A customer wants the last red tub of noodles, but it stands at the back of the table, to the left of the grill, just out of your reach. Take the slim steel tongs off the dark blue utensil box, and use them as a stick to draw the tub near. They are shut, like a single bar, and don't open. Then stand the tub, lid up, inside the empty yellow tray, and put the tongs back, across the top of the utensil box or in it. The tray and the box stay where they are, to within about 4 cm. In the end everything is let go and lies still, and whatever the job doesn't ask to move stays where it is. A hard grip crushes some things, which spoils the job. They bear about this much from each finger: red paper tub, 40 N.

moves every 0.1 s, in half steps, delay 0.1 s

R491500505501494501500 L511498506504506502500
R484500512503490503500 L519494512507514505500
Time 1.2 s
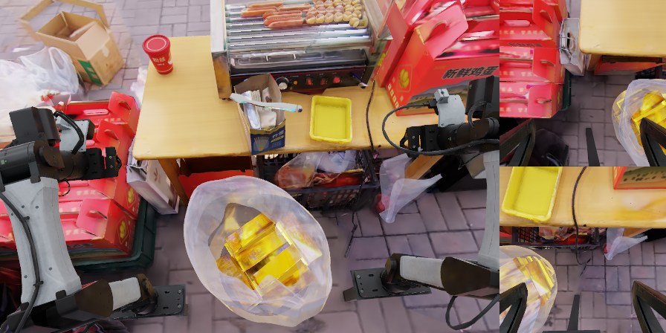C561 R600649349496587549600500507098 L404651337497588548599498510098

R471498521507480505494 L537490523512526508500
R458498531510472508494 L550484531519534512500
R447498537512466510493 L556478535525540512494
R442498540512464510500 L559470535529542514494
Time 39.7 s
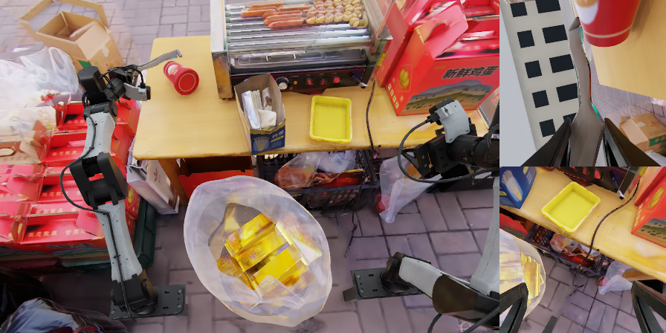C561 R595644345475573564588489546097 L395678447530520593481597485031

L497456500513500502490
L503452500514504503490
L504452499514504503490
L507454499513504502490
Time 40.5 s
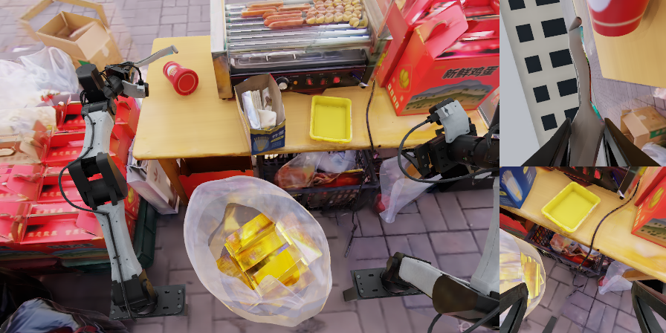C561 R595644345475573564588489546097 L393674447527518595480597487031

L504498502
hold
L501504501
L500506500
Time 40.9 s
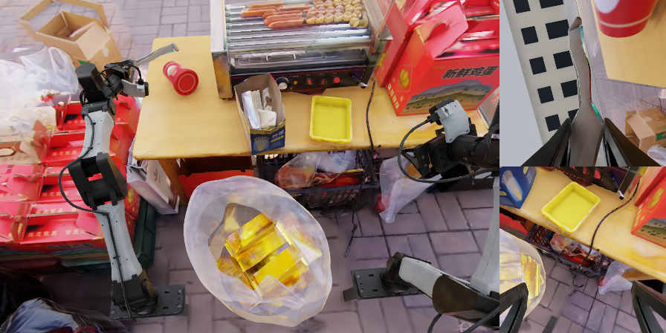C561 R595644345475573564588489546097 L394672447528516595479597490031

L499504501
L499504501
L496516504496498498490
L491526508494498497490
L487548512492498497490
L484576518489498497490
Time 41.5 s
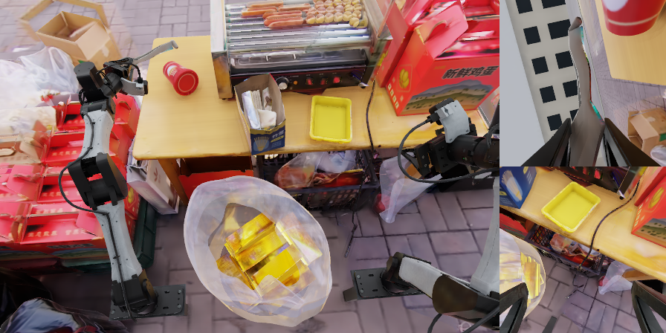C561 R595644345475573564588489546097 L394668447528513595479597493031

L486618518482500495490
L484656521478502493490
L485656516476502495490
L485644511479504495490
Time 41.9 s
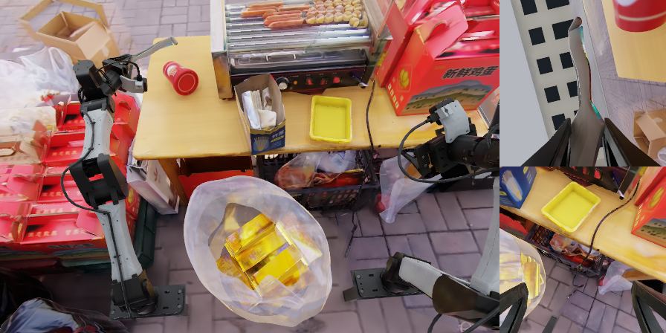C561 R595644345475573564588489546097 L394669448529512595479598494031

L487626506483504496490
L493610495487506498490
L501612489487506498490
L507612480483508496490
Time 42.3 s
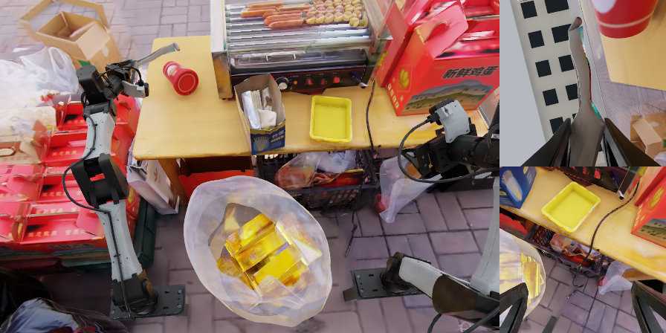C561 R595644345475573564588489546097 L394676448532513594480598493031

L511570474489508499490
L518516472500508503490
L523486471505510506490
L528476472507512505490
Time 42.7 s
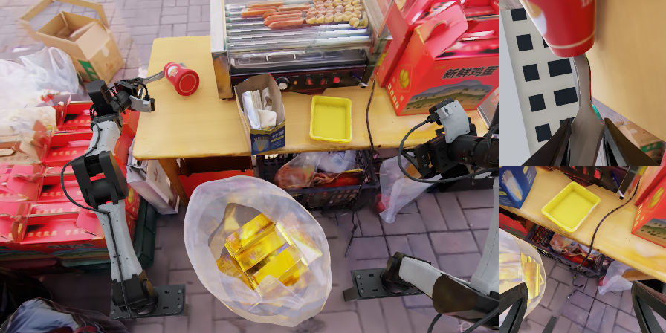C561 R595644345475573564588489546097 L396690445535521591482597485031

L535484473507516505490
L537498472503518503490
L537510472500518503490
L540514469498518504490
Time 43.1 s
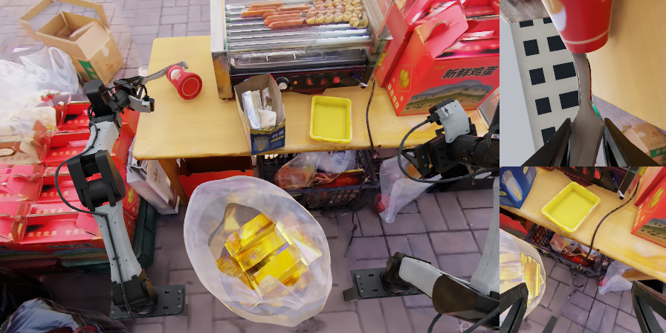C561 R595644345475573564588489546097 L399686442539518590481598489031

L542514469498518504490
L537514475497516503490
L538512476499516501490
L538516476499514501490
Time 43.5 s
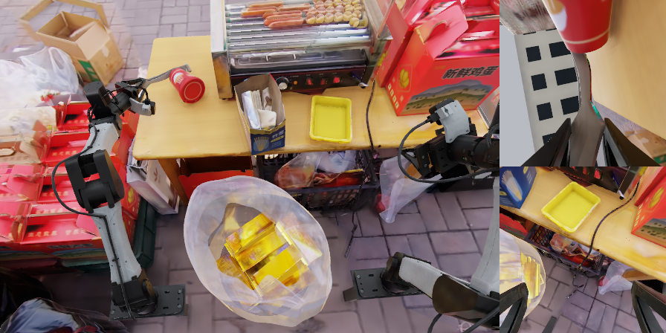C561 R595644345475573564588489546097 L401686439543518589480598490031

L539516475497514503490
L535516479497512503490
L535516479497510503490
L536518478496510501490
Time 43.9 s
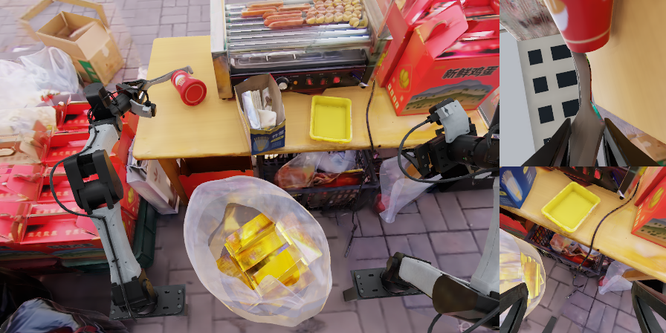C561 R595644345475573564588489546097 L403685437545517588480598491031

L537518475496510501490
L535518476496508501490
L531520480496508501490
L528520486496508501490
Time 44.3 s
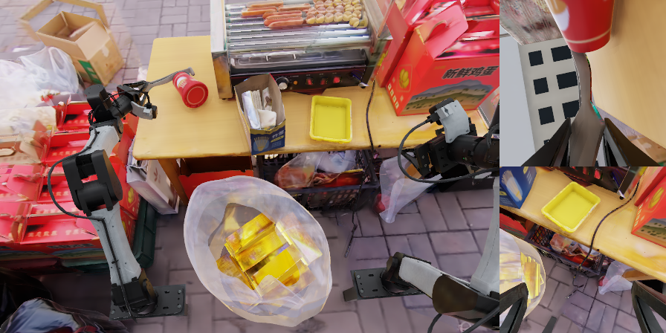C561 R595644345475573564588489546097 L404685435546517587480598492031

L526520490496508501490
L525520488496508501490
L523520490496506501490
L525520488496508501490
L522520491496506501490
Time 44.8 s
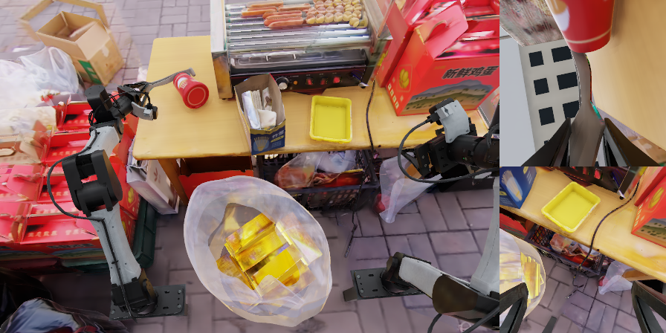C561 R595644345475573564588489546097 L405685434546517587479598492031

L519516494496506501490
L510512496
L503508497
L499506499
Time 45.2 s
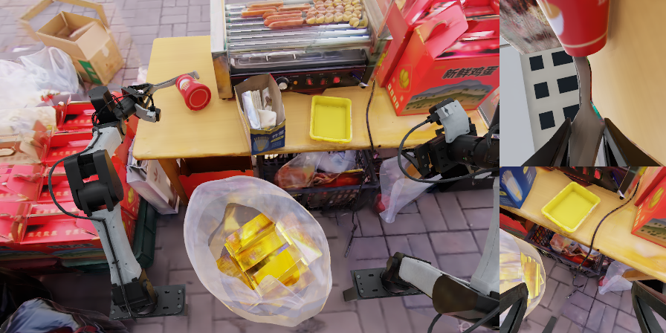C561 R595644345475573564588489546097 L408686433549518585478597492031

L496506498
L496506498
L496506498
L496506498
L496506498
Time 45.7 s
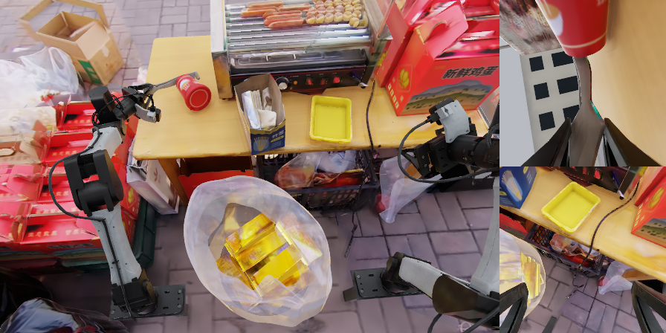C561 R595644345475573564588489546097 L408687433549518585478597492031

L497504500
L497504500
L497504500
L496502501
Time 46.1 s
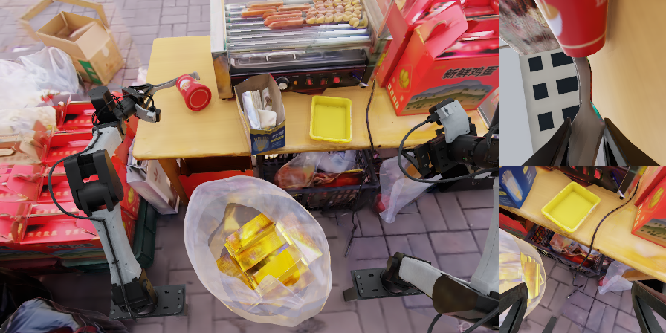C561 R595644345475573564588489546097 L408687433550519585478597491031

L496500501
L496498501
L496498501
L496498501
L496498501
L500498497
L505498490
L511498482
